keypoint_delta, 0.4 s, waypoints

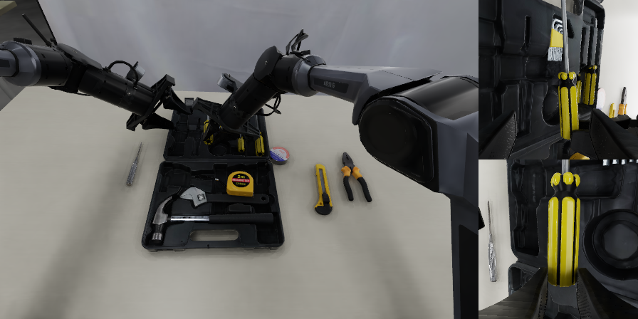R -48 391 413, -55 83 10, 84 55 3, 21. L -133 362 449, 69 67 28, 68 -73 6, 54. Camera 472, 3 75 66, 100 -4 0

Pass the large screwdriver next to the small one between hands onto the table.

R488502499486482499447465498 L507520501511481497514495495
